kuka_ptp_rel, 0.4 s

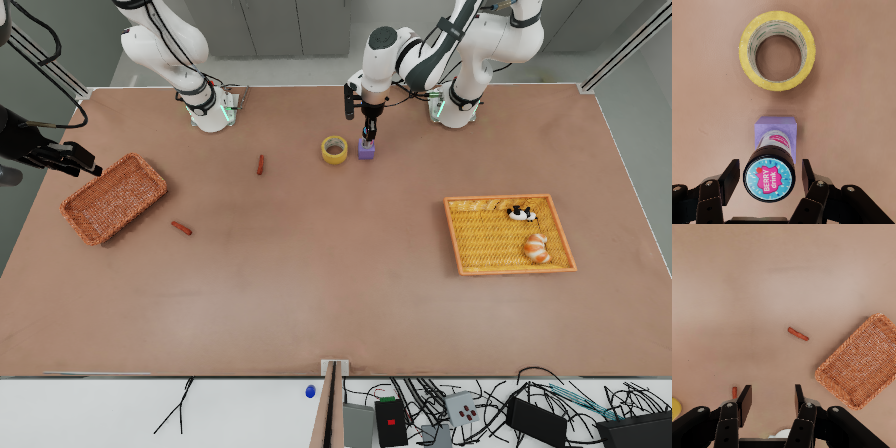R joints 1 0 -1 -90 2 85 1, 529 -516 459, -9 3 -100, -3 -100 -2, 48. L joints -19 -10 -49 -150 -11 143 31, 179 138 135, 0 0 -100, -100 -2 0, 65. Camera 822 25 938, -33 -1 -94, 0 100 -1

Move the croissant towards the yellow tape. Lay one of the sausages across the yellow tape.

R: PTP_REL {A1 1.07, A2 -6.64, A3 1.61, A4 -13.66, A5 0.41, A6 7.56, A7 2.58}
R: GRIP(37.6)
L: PTP_REL {A1 -1.63, A2 -4.82, A3 2.18, A4 1.02, A5 -3.71, A6 -5.40, A7 2.72}
L: GRIP(65.6)
